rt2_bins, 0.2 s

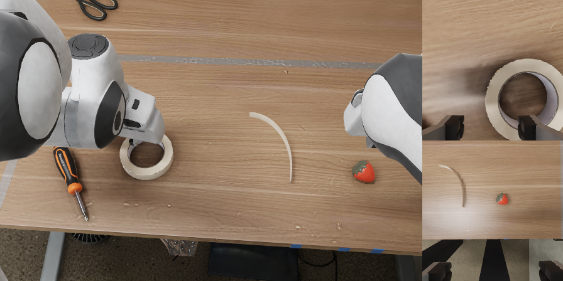R 330 -251 311, -1 -1 -100, 0 -100 1, 78. L 452 235 75, 0 0 -100, -18 -98 0, 49. Camera -7 19 869, 50 2 -86, 5 -100 0

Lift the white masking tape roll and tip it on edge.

0 128 128 128 128 128 128 0 128 128 117 128 128 128 98
